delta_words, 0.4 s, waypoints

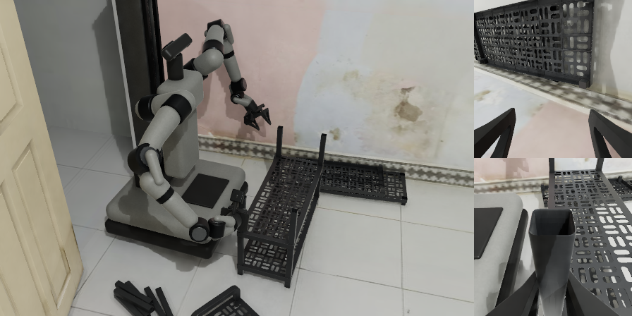R 17 1123 1306, 31 33 89, 94 4 -34, 22. L 129 1167 1988, 56 81 -17, -78 58 24, 66. Camera 1451, 0 56 83, 100 0 0

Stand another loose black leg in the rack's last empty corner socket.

R left 4 down 9 near 3 tipaway 1 tipright 1 close 13 L right 0 tipaway 0 close 1
